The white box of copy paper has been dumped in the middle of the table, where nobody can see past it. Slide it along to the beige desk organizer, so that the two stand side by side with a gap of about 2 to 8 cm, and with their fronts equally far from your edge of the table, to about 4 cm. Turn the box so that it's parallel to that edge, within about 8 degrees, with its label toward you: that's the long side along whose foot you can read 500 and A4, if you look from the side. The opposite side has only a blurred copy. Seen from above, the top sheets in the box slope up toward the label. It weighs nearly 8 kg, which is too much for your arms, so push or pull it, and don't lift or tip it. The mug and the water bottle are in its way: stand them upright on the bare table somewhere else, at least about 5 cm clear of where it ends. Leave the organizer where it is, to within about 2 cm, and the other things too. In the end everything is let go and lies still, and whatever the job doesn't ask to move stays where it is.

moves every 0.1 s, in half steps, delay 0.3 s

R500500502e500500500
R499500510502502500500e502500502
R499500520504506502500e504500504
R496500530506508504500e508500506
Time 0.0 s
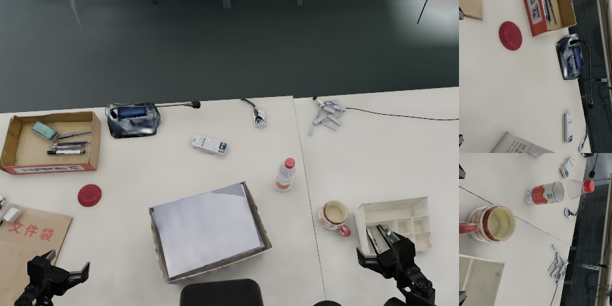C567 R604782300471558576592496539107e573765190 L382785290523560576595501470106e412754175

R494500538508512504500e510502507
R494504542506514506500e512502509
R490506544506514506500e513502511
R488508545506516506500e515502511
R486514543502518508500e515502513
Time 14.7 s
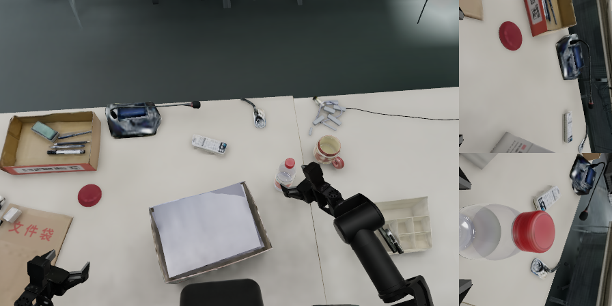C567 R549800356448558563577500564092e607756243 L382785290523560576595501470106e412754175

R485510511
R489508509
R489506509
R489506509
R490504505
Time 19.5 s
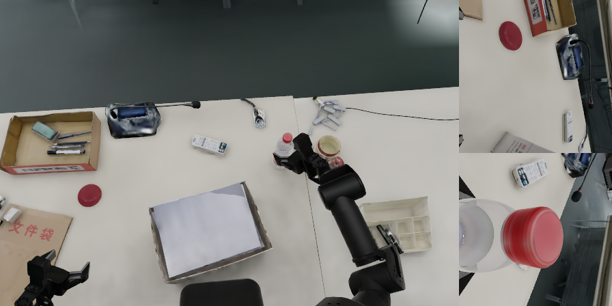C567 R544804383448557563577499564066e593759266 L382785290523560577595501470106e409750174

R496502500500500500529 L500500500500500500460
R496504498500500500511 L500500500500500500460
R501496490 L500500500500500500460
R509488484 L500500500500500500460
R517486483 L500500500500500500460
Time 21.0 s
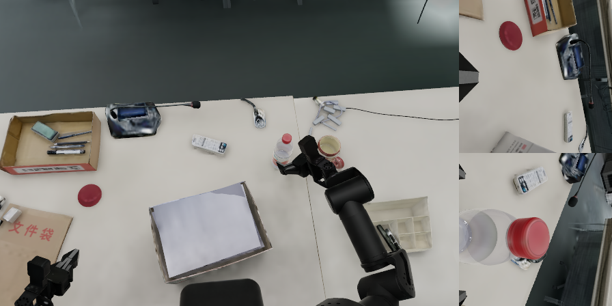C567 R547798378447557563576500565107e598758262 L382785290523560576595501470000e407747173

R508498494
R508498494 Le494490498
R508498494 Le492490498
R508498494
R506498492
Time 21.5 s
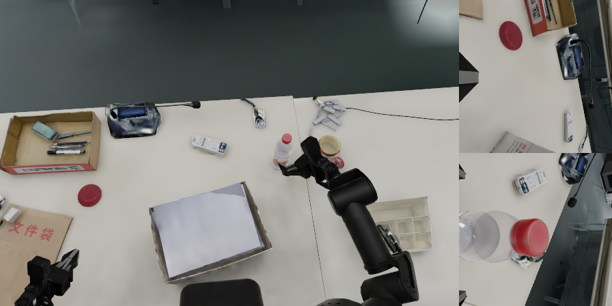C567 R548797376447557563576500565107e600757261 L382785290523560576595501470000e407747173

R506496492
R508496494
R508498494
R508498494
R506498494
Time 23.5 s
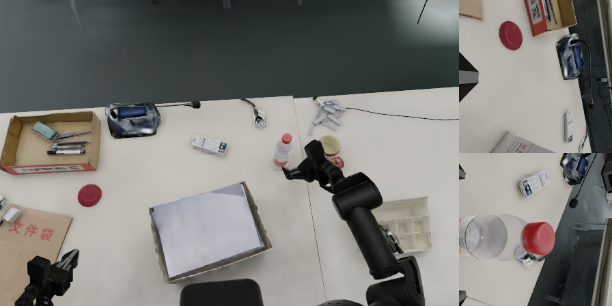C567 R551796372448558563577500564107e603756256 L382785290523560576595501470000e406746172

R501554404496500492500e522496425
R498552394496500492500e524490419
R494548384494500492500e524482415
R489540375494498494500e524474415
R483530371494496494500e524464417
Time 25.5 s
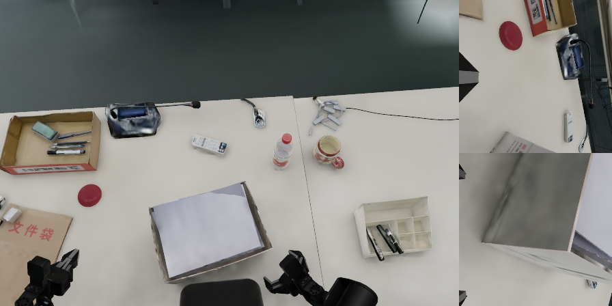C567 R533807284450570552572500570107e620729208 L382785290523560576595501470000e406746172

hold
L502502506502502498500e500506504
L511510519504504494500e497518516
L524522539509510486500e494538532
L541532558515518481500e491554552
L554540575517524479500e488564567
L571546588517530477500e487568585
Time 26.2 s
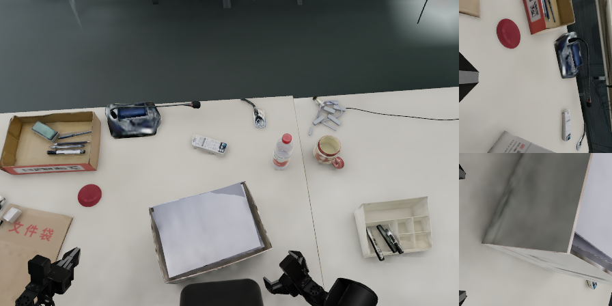C567 R532806284450570552572500570107e620728208 L383787292527558577595499467000e405749175

L589546597517538477500e487568601
L605548596517544481500e486562613
L613544592517548487500e486552621
L618544582512552493500e487540628
L612540570510554499500e487528630
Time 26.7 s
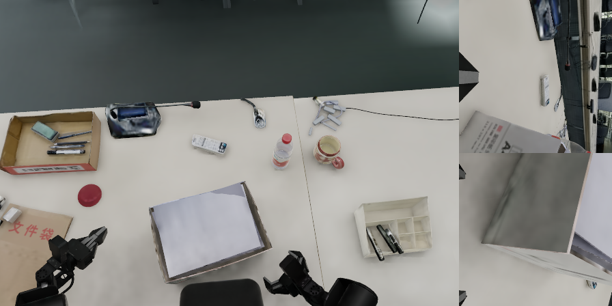C567 R532806284450570552572500570107e620728208 L400798312556539573581489443000e402763194

L599536555508556504500e487514626
L582536538505554510500e488502618
L561532527505548514500e489494604
L539530516503540516500e491488588
L521524511501534516500e492486572
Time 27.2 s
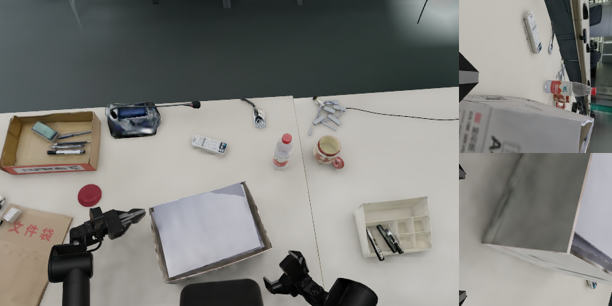C567 R532806284450570552572500570107e620728208 L427809328585533541545494411000e399771223

L512518507499526512500e493486554
L506510504500514508500e496490532
L502504502500506504500e499496512
hold
hold
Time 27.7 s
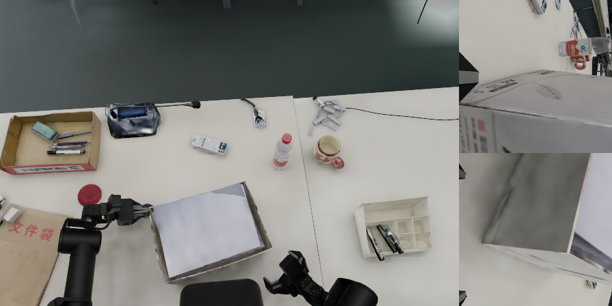C567 R532806284450570552572500570107e620728208 L434815330589542516518499402000e397769241

hold
hold
R496502500498502500487
R492504500498506498487 L502500500500504500500
R486506499496508498467 L504500500500508500500
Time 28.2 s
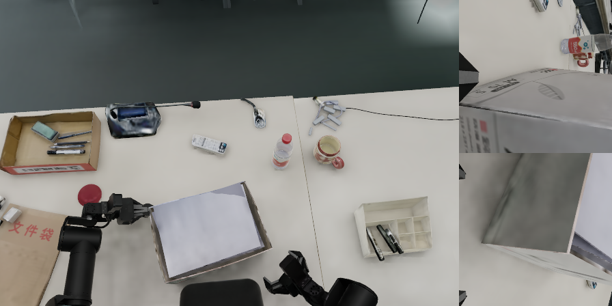C567 R532806284450570552572500570107e620729208 L434815330589543514515499401000e397768243

R480506499496510498474 L506500502500508500500
R480506503496510498460 L506500500500510500500
R476506501496510498472 L506500500500512500500
R478504505496512498460 L508500496500514500500
R476504505494512498471 L510500495500516498500
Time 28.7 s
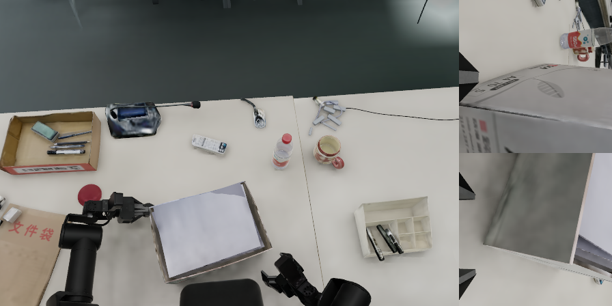C567 R530808284455572553576500565070e617734208 L435815330590544509510499401000e398768246

R475502513496510498460e473552513 L511500491500514498500e493488520
R473502521498508500472e473552519 L511498489500512500500e487488511
R479504521498506500486 L505502484500512502500
R487502517 L507500488500506500500
R493498514 L505500490
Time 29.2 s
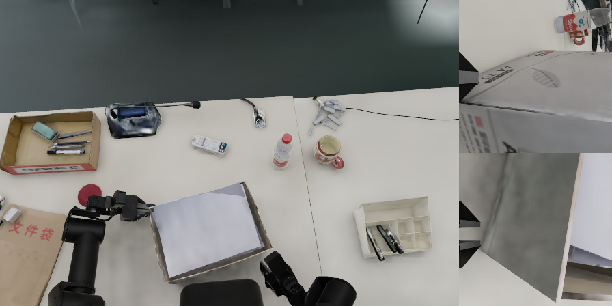C567 R526810285463576553582500557008e611746208 L437815329590543498498500400000e399767251

R495500510 L503500490
R496500508 L501502490e482490493
R499498510 L503504488e480488491
R503492518 L503510482
R505490520e505502520 L505510480
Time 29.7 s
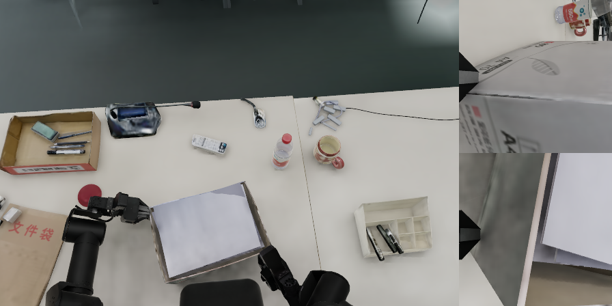C567 R523810288464576554583500556000e607752210 L439815326590543496495500400000e397766250

R507488524e507500520 L505512476
R507486528506502498500 L505514474
R508486530506504498500 L507514472496506502500
R508486532508504500500 L507514472496506500500
R508484534508506500500 L506516470496506500500
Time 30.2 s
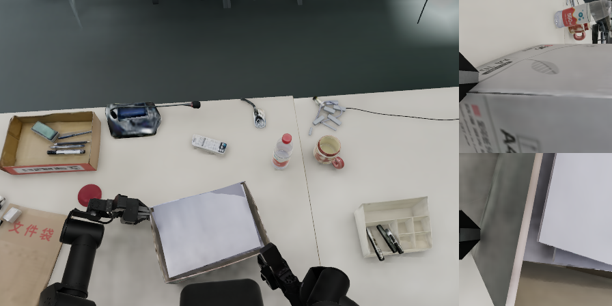C567 R523810288463578550582502557000e607753213 L438815326590543499498502400000e394764249

R510484537510506501500 L506516468496504500500e491496487
R510484537510508501500e503500512 L506516466494504500500e489496485
R512484541510508501500 L506516464494504500500
R512486541510508499500 L508516464494504500500
R512486543512508499500 L506516462494504498500
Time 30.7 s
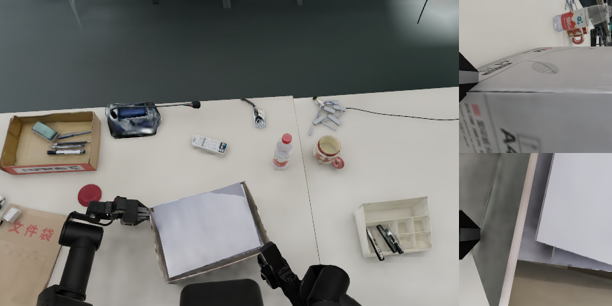C567 R523810288463579549582503557000e607754213 L438815326591542502500503400000e393764247

R512484543512510499500 L508516462494502498500
R500500500500500500500 L500500500500500500500
R500500500500500500500 L500500500500500500500
R498498494 L504502508
R498498494 L504502506
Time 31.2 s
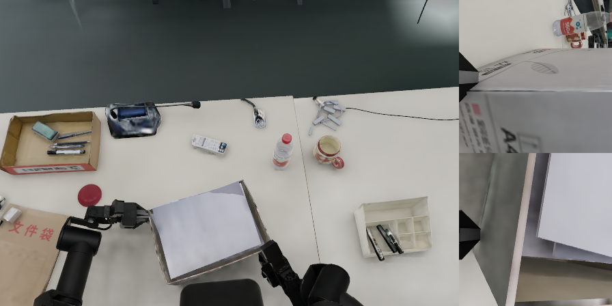C567 R524810290464578551583502555000e608753214 L438815325591541505505503400000e392764244

R496498496 L502500504e502500504
hold
hold
hold
hold
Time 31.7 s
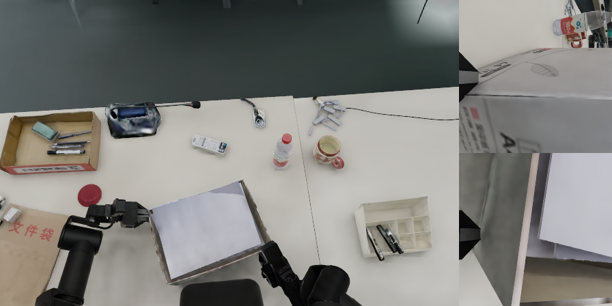C567 R524810290465578552584502555000e608753213 L438816325591541505504503400000e392764245

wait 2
R502496508504502500500 L502504492496508502500
R503492516508502500500 L505508482494516504500
R503492516506502500500 L507508484496512502500
R505490520 L509510482
R505490522 L509510478
R507488524506502500500 L509512476
R507488526506504502500e507496512 L509512476496504500500
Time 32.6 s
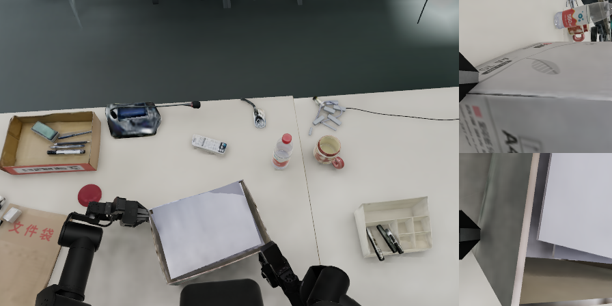C567 R524810290465578552584501555000e608753214 L438816325591542500499501400000e393764247

R507486528506504502500 L509512474
R508486530508504500500 L509512472496504500500
R508486530508506500500 L510512470496502500500
R508486532510506501500 L510512468
R510486537510508501500 L510512468496504498500
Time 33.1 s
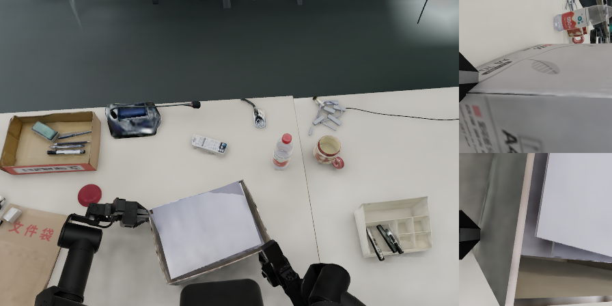C567 R524810290464578551583503555000e609752215 L438816325591541502502502400000e392764246

R510486539510508501500 L510514466496504498500
R510486541510508501500 L510514466494504498500
R512486543510510501500 L510512464494502498500
R500500500500500500500 L500500500500500500500
L500500500500500500500
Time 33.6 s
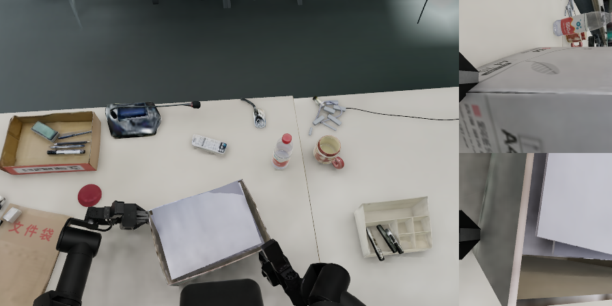C567 R524810291464578551584503555000e609753215 L438815324591540506506503400000e391764243

R498500498 L504502508
R498500492 L504502506
R498500494 L504500504e502500504
hold
hold
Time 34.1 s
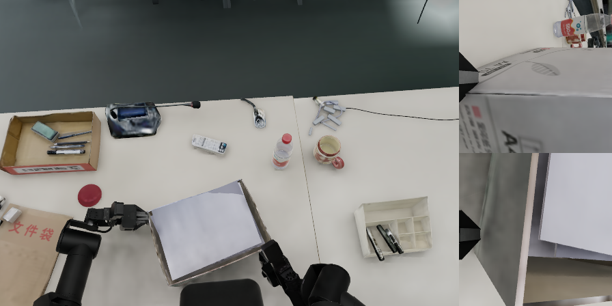C567 R524810290464578551584503555000e609752215 L438816324592540507507502400000e391764242

hold
hold
R500502500506506502500 L500500498498506502500
R500502500510510503500 L500500496494512502500
R499508490514516505500 L500500500496508502500
R500510494520524507500
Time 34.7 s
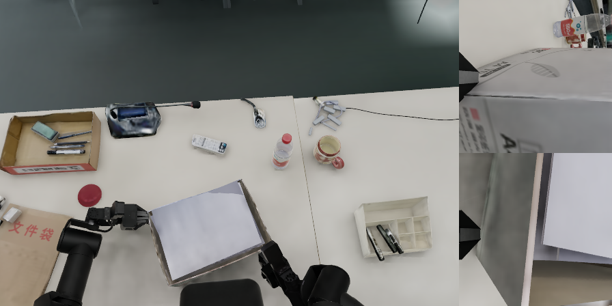C567 R524809290464577553584502554000e608752213 L438816324592540506506502400000e391764243

R497514488522526507500
R497514486522526507500
R497516486520526509500
R497516488522526509500
R497516490522526507500
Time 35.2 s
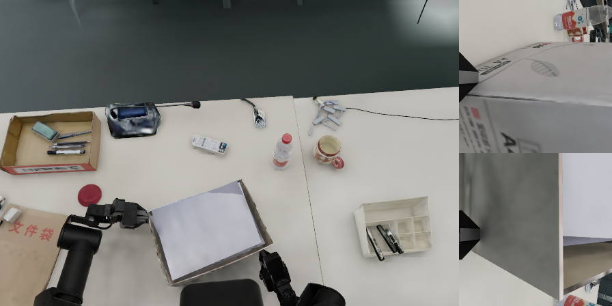C567 R525809292472565571592497540000e606750204 L438816324591541501502500400000e392763245

R497516488520528505500
R498514492520530503500
R496514494520530503500
R494512498518530503500
R494510500518532503500
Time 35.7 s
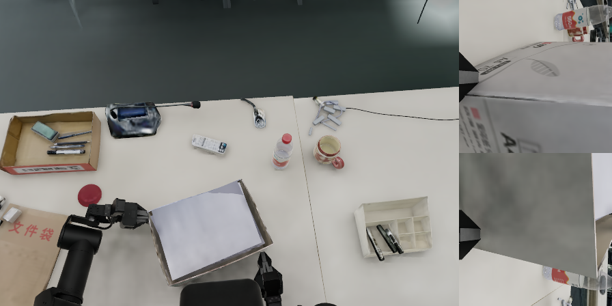C567 R525811291490544589599497512000e593755192 L438816324591541501502500400000e392764245

R494508502518534501500
R494510502516534499500
R494510504514534499500
R494508504512534499500
R492506504512534499500e444538539
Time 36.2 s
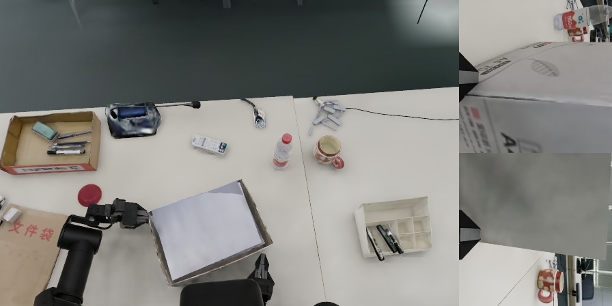C567 R525812290517527595598498482000e574763188 L438816324591541501502500400000e392764245

R492506506512534497500e447538549
R487502513508518498500
R487502513
R495500510
R495500510e509508517
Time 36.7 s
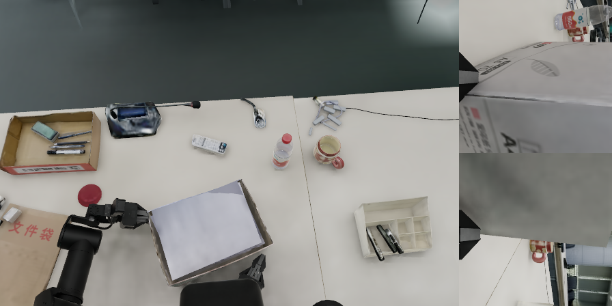C567 R524814291546516587589500454000e559771194 L438816324591541501502500400000e392764245

R495498512e511508519 L502504492
R495492514 L507506486
R495490514 L507508482
R495488516 L507510480
R495488518 L507510478
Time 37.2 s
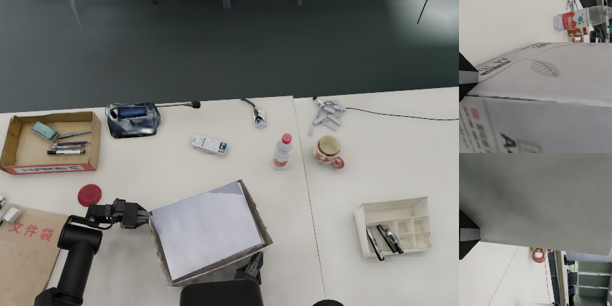C567 R523814293547517586588500452000e558773197 L438816324591541502503500400000e392764245

R495486520 L509512476
R495486520 L509512474
R495486522504496500500 L509512472496504498500
R495486524504496500500e511508517 L510512470
R497486524506494500500e511508519 L510512468496504498500
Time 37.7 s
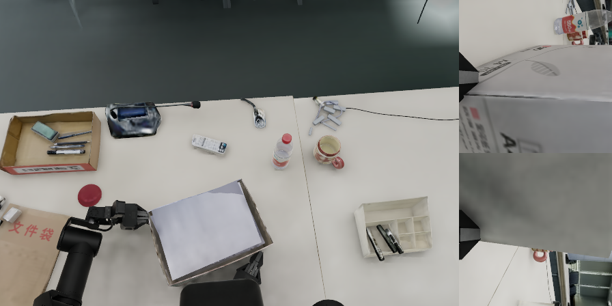C567 R523814293548518586587499451000e558773197 L438816324591541505505502400000e391764243

R497486526506494500500 L508512468
R497488526504496500500 L508512466496504498500
R497488528504496502500 L508512464496502498500
R496486530506494502500 L510512462496500498500
R496486532506494500500 L510512462
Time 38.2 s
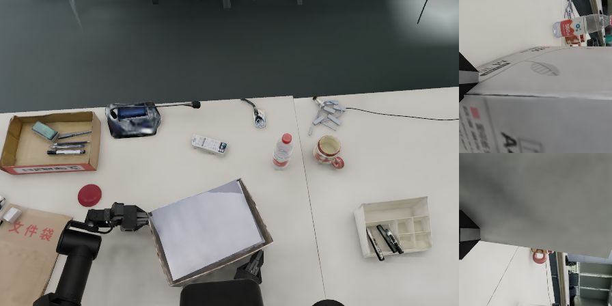C567 R524814294547518586588498452000e560773199 L438816323592539508508502400000e391764241

R496486532504494500500 L510512460494502498500
R496486532504494500500 L510512462496500498500
R496486532504494502500 L512512461496502496500
R496486532504494502500 L512512461496502496500
R500500500500500500500 L500500500500500500500
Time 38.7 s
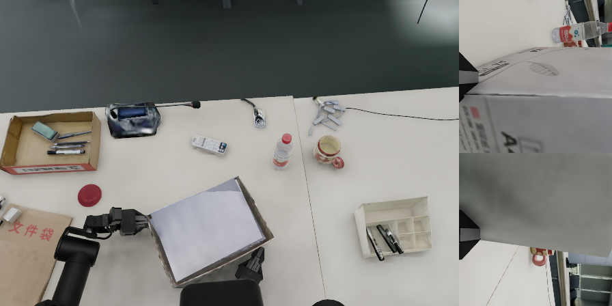C567 R524814297546519587589498454000e561774200 L437816321592537514514502401000e389763237

R500500500500500500500 L500500500500500500500
R494498504 L504502506
R498498498 L502502504
Le502500504
hold
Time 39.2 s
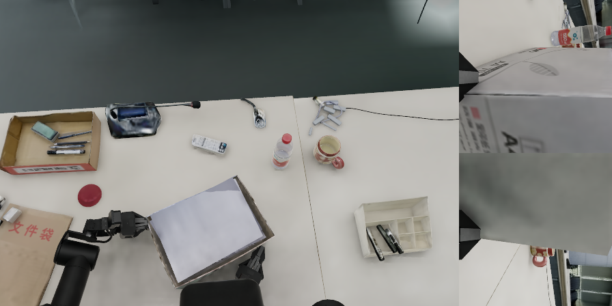C567 R525814297545519587589499454000e561774200 L437816320592536516517502401000e389763234

hold
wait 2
R498496506504500500500 L500502492498508502500
R497492514506502498500 L503506484496516504500
R497492518 L505506482496512502500
R497492516 L507508478498506500500
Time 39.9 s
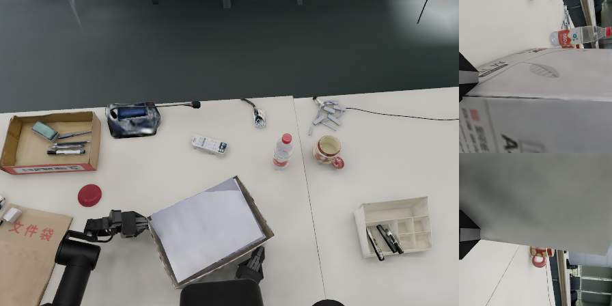C567 R524813297545518587589499454000e561774200 L438816320592536516516502401000e389764235

R497490518 L507510476
R497488520 L509512474
R497488522 L509512472
R497488522 L510512470496504500500
R497488524 L510512468
